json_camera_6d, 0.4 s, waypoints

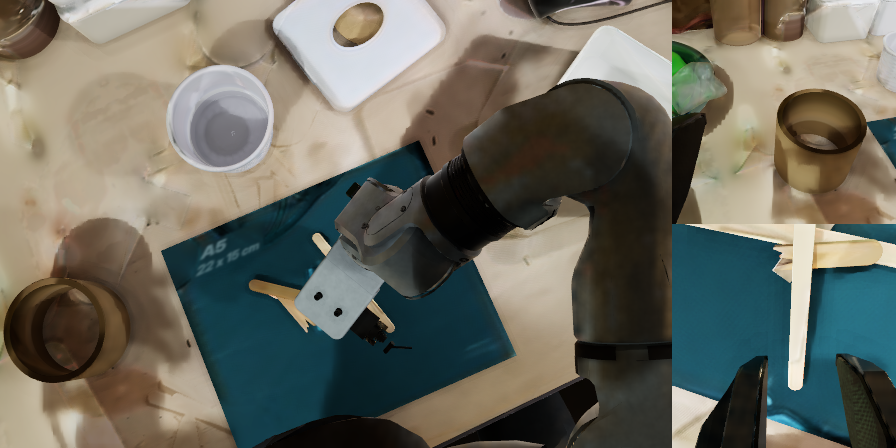R 46 19 814, 7 12 99, -75 -64 13, 27. L -274 198 676, -8 -93 35, 99 -11 -9, 82. Camera 856, -7 -11 -99
{"right": {"position": [0.046, 0.019, 0.814], "rotation": [-0.654, 0.756, -0.039, -0.753, -0.645, 0.132], "gripper": 0.027}, "left": {"position": [-0.274, 0.198, 0.676], "rotation": [-0.124, -0.343, -0.931, 0.989, -0.114, -0.089], "gripper": 0.082}}

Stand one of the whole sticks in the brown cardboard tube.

{"right": {"position": [0.048, 0.022, 0.847], "rotation": [-0.660, 0.750, -0.037, -0.747, -0.652, 0.130], "gripper": 0.028}, "left": {"position": [-0.274, 0.198, 0.676], "rotation": [-0.123, -0.343, -0.931, 0.989, -0.114, -0.089], "gripper": 0.082}}
